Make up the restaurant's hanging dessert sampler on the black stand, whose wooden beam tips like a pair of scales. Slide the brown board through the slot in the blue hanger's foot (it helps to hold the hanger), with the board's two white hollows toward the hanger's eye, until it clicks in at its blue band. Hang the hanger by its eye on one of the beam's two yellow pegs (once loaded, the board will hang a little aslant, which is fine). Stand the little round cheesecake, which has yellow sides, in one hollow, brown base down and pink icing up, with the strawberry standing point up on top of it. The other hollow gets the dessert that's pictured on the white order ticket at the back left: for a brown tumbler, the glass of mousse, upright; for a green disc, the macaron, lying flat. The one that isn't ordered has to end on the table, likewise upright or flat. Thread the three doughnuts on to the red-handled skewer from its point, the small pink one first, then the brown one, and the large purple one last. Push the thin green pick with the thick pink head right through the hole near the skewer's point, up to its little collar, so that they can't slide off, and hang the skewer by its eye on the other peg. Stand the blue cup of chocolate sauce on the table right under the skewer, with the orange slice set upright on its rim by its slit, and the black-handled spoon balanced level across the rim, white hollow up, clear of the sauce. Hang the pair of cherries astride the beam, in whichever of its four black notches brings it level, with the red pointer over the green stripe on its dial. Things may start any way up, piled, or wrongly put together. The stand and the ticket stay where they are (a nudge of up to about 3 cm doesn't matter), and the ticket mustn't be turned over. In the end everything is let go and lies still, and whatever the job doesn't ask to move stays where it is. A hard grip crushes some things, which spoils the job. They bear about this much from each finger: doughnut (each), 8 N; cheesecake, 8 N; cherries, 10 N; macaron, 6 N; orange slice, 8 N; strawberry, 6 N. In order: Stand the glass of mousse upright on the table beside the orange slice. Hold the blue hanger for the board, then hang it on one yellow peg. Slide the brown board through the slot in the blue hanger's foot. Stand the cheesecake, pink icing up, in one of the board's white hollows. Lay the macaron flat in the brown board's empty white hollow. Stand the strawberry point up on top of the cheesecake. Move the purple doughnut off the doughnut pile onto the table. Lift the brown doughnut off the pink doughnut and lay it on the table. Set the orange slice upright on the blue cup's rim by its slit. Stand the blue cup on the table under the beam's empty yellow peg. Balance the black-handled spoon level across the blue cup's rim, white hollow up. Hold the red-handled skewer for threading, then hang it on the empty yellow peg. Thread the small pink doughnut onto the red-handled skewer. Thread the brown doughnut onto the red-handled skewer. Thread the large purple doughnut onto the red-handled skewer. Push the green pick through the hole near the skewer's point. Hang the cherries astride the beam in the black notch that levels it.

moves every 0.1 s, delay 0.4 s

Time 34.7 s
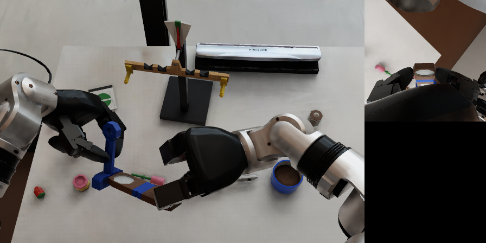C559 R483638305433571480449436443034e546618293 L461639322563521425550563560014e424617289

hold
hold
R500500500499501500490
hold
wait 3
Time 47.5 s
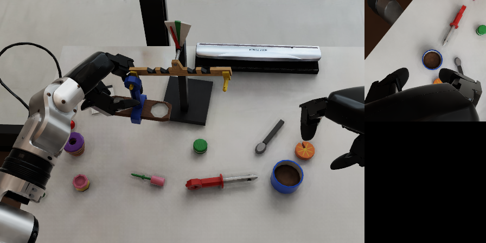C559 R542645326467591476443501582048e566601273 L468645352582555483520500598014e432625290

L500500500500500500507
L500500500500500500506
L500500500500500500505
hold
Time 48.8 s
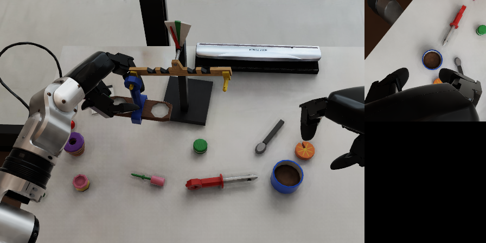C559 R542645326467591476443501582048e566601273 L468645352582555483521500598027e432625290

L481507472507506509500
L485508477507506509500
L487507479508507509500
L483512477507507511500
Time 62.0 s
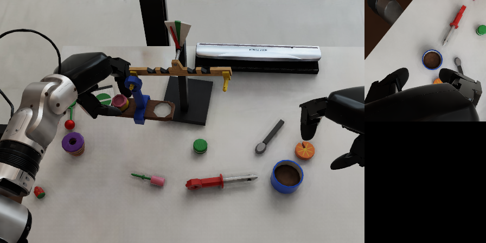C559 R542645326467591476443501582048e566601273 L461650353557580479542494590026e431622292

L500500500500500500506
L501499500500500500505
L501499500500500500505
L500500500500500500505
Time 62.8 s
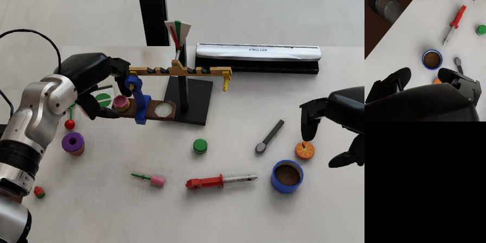C559 R542645326467591476443501582043e567601273 L461650353556580478543494590033e431621292

R469513495516489493500 L474492479505505504500
R476510496512491495500 L483496476506507504500
R478509496511492495500 L488494476507508504500
R479509497511492495500 L486495473508509505500
R477510496512491495500 L480497469509509507500
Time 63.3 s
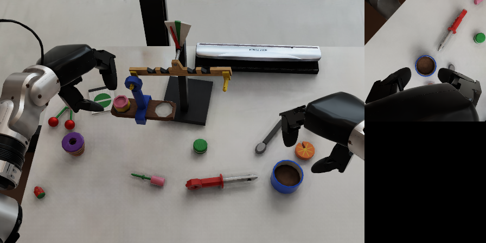C559 R535648325473595485435493576043e567602272 L453647353552583479544495590033e428618291

R484507497508494497500 L490495480507507503500
R486506498508494496500 L489497482507507504500
R484507498510492496500 L483502479508507505500
R481508498511491495500 L476505475509508508500
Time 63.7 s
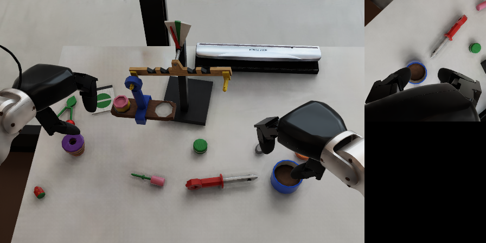C559 R527651324480598497427487567043e566604272 L445648342543588480552494585033e419619282

R483508499512491495500 L476507477506510506500
R484507500512490494500 L475509478503512504500
R486507501512491495500 L474511478500511503500
R488506501512491495500 L472518481497511503500
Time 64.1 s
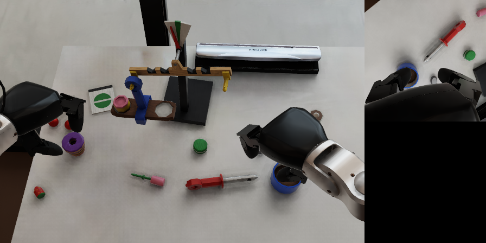C559 R522653324484599506421484560043e565607273 L439649334535592482560493580033e413617274

R490504503512491495500 L471525484495511503500
R491505503512491495500 L469531484493511503500
R493504502508493497500 L477524485493507502500
R491504503511491496500 L486515486493502501500
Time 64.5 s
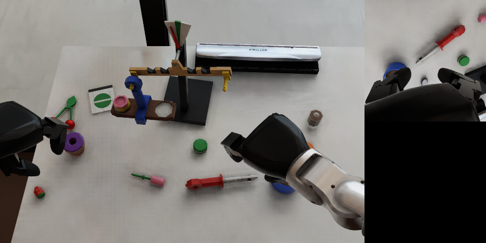C559 R517656325489597520414481548043e564611275 L430653326525595481573495568033e411615271

R489505504514489494500 L494507491496500500500
R487506506517486493500 L498503496
R488506507518486492500 L499502498
R488506507518486492500 L499502498
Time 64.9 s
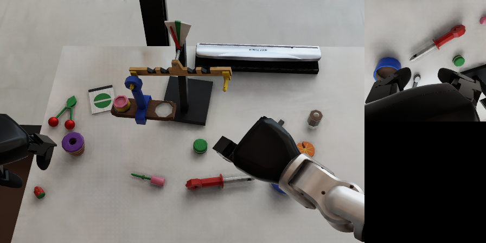C559 R515657326492595529410480539043e563613276 L423659323520595474580500561033e414615277

R487506506518486492500 L499501498
R487506506518486492500
R487506506518486492500
R487506505517487493500
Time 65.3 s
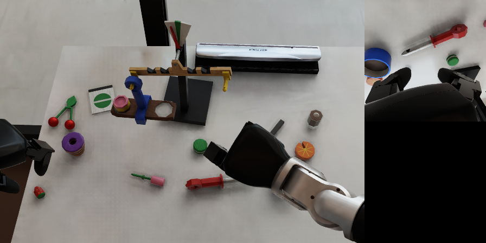C559 R512659329494589546404482522043e561616278 L422660322519594473580501560033e414615277

R489505504515489494500
R490504503513490495500
R490503503512490496500
R489503503511490496500
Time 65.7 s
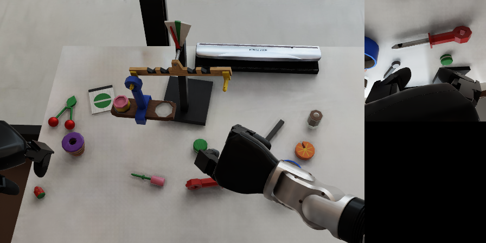C559 R508662332493576564401490502043e558620280 L422661322520594472580501560033e414615277

R490503503511491496500
R491503501509493497500
R493501499505495498500
R494500498502497500500
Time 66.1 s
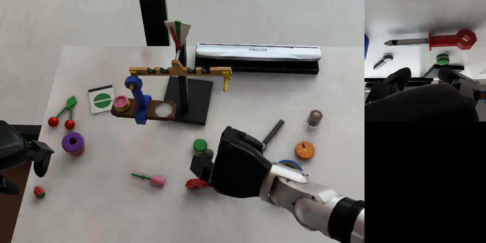C559 R506663334491567574401496491043e555622281 L422661322520594472580501561033e414615277

R494500497
R495500498
R494500497
R496500498
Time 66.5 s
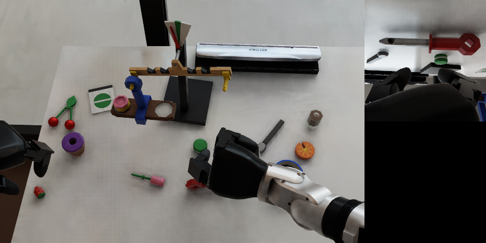C559 R505664335489562578401500486043e554623282 L422661322520594472580501561033e414615277

R497499499
R498499499
R498499499
hold
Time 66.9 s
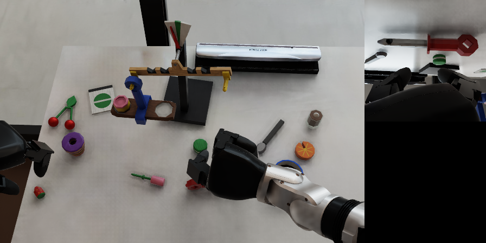C559 R504664335488562578401500485043e554623282 L422661322520594472580501561033e414615277

hold
hold
hold
R489500508
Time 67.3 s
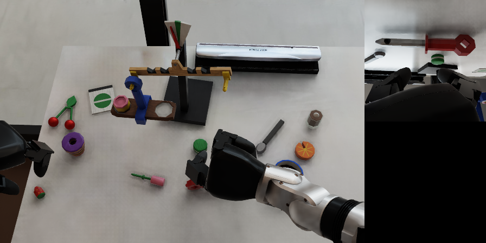C559 R504664334487562578401500484043e553624283 L422660322520594472580501561033e414615277

R480500514
R483502513
R493508511
R495512511
R497510508
R501510507
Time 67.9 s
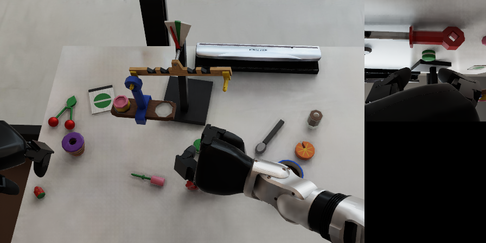C559 R498663337486561578401499483043e550625285 L422660322520594472580501561033e414615277

R502510505
R501511505
R502509505
R502509504
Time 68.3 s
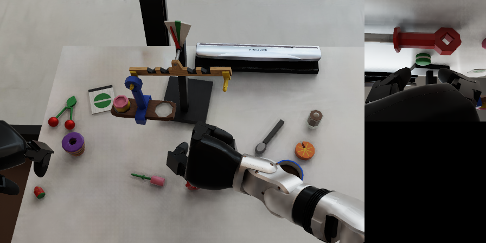C559 R496667340487561578401500484042e545627287 L422660322520594472580501561033e414615277

R502509503
R502509503
R503508502
R503505501
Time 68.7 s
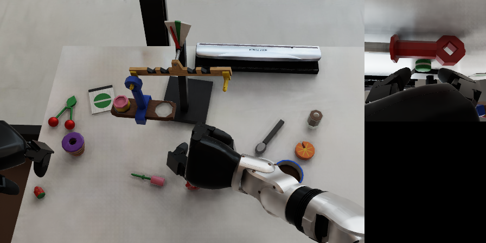C559 R495669341487562578401500484042e543629287 L422660322520594472580501561033e414615277

R502503501
hold
hold
hold
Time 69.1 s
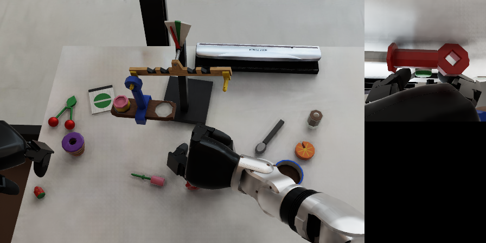C559 R496672342487561578401500484042e540630288 L422660322520594472580501561033e414615277

hold
hold
hold
hold
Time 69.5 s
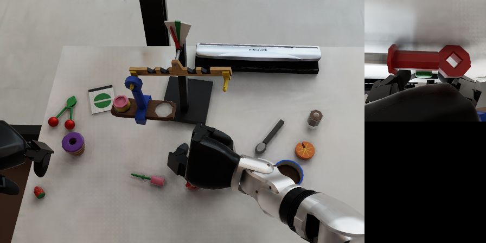C559 R495672342487561578401500484042e540630288 L422660322520594472580501561033e414615277

R501500499499500499495
R501500499499500499495
R500500499499500499495
R500500499500499500495
R499500499500499500495
R499500499500499500495
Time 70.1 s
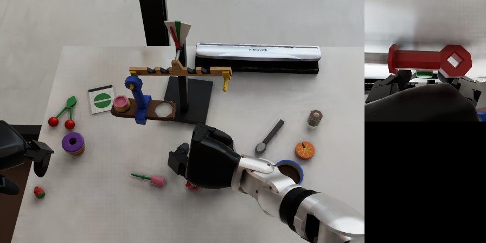C559 R496672342488561578401500484041e540630288 L422660322520594472580501561033e414615277

R499500499500500500495
R499500499500500500495
R499500499500500500495
R500500500500500500495
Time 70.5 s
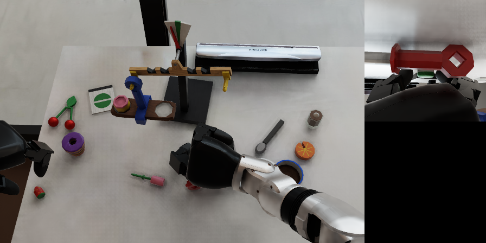C559 R496672343488562578401500485036e540630288 L422660322520594472580501561033e414615277

R500500500500500500495
R500500500500500500495
R500500500500500500495
R500500500500500500495
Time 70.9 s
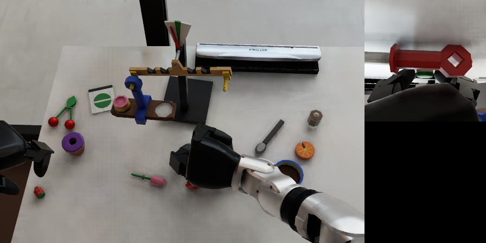C559 R496672342488562578401500484029e540630288 L422660322520594472580501561033e414615277

hold
hold
hold
R499486500
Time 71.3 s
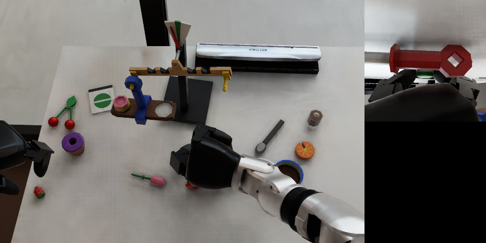C559 R496672342488562578401500484025e541630288 L422660322520594472580501561033e414615277

R498472499
R493456499501497501500
R488448498502496502500
R484448499503495502500
R483450500503495502500
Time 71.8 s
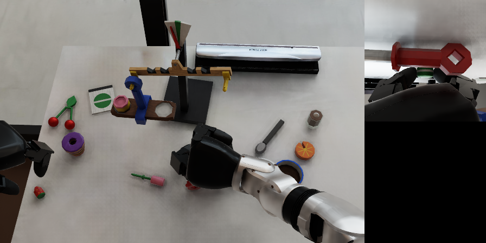C559 R496670342489562577401501484025e542628288 L422660322520594472580501561033e414615277

R482457503504490503500
R483462506506486503500
R482472510508483503500
R484480513508484503500
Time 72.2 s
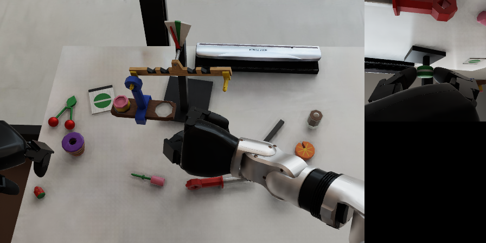C559 R493655341485561578402502479025e548621290 L422660322520594472580501561033e414615277

R489488511506489503500
R495497511504495502500
R496502511503498501500
R496503511503498501500
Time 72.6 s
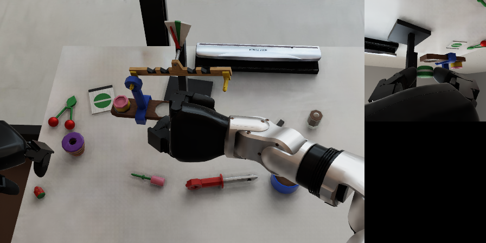C559 R486644342469556577408502461025e547616294 L422660322520594472580501561033e414615277

R498501511504499501500
R499500511503499501500
R498499510503499501500
R498499510503500501500
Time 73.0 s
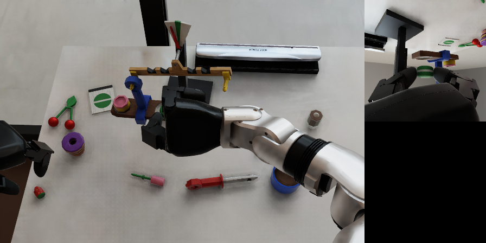C559 R482645345461553575412502453025e542616296 L422660322520594472580501561033e414615277

R498500509503500501500
R499498508503500501500
R501495506
R501493505
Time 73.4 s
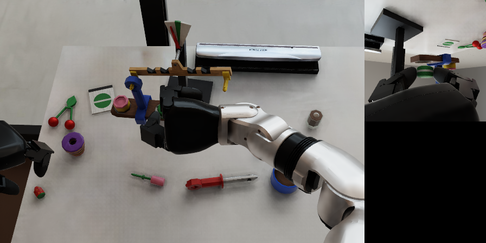C559 R481647347459552575413502451025e539617297 L422660322520594472580501561033e414615277

R500493504
R500493504
R500493504
R501495503
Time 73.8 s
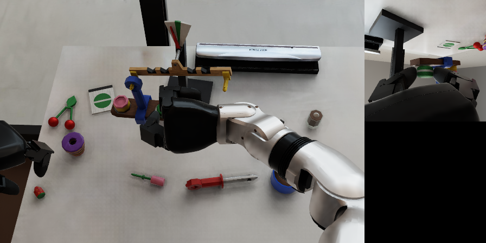C559 R481648348459552575413503450025e537618298 L422660322520594472580501561033e414615277

R501496503
R501497502
R500498501
R500499501
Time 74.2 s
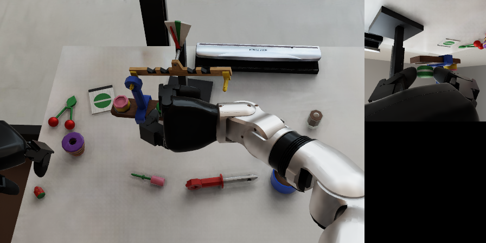C559 R481647348458551576413503450025e537618298 L422660322520594472580501561033e414615277

hold
hold
hold
hold
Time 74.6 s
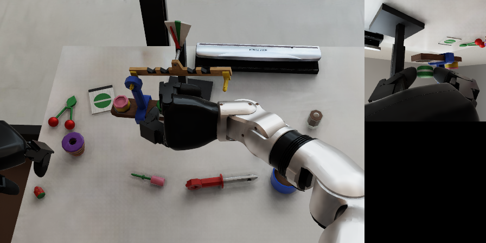C559 R481647349458550576413503451025e537618298 L422660322520594472580501561033e414615277

R499503501500500501500
R498506502499500502500
R499506503
R500507501
R500507500
R499505499
R500504499
R500503498
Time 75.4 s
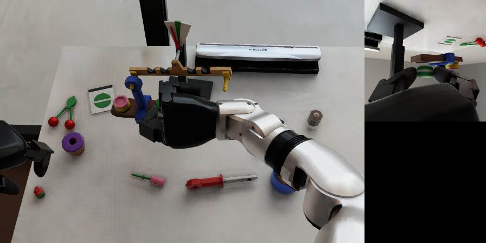C559 R481648350458549576413501451025e535618298 L422660322520594472580501561033e414615277

R500503498
R499503498
R499503498
R500503498
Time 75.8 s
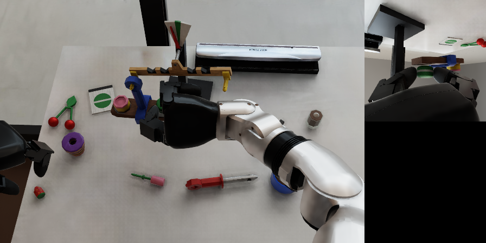C559 R481648350458549576413501451025e534619298 L422660322520594472580501561033e414615277

R500502498
hold
hold
hold
hold
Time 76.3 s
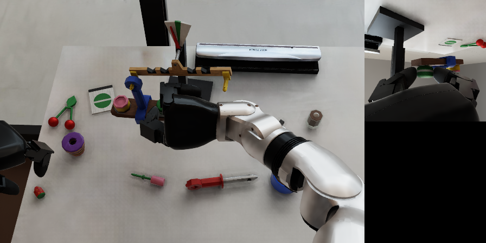C559 R481649350458549576413501451025e534619298 L422660322520594472580501561033e414615277

R500500500500500500515
R501500501500500500515
R501500501500500500508
R500500500500500500507
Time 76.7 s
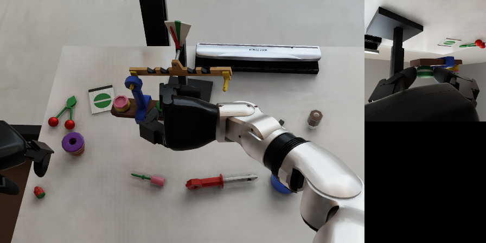C559 R480649349457549576413501450025e534619298 L422660322520594472580501561033e414615277

R500500500500500500506
R499500500500500500505
R500500500500500500505
hold
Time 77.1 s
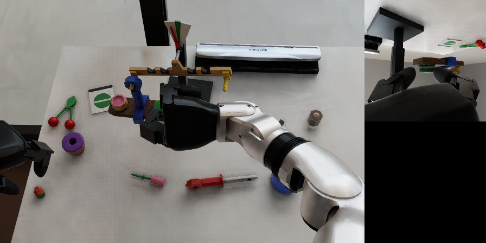C559 R481649350457550576413501451029e535619298 L422660322520594472580501561033e414615277

hold
R506493490
R512486479
R513486472
R510489471498499502500
R516496474494506504500
R524500475490512505500
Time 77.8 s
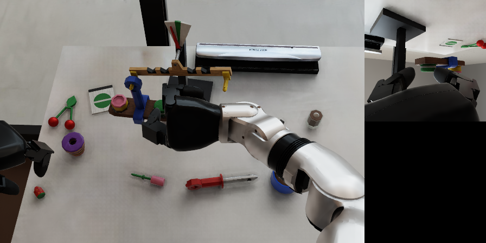C559 R483648348459550576412502452030e538619297 L422660322520594472580501561033e414615277

R515498483493509505500
R518498487493510504500
R526501489491512503500
R524502491493511503500
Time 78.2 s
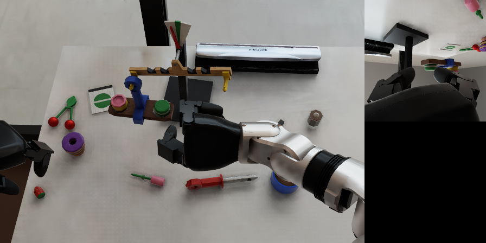C559 R490647338462554575410499456030e549617291 L422660322520594472580501561033e414615277

R522500494493511503500
R529502495491513502500
R527502497492511501500
R526501499492511501500
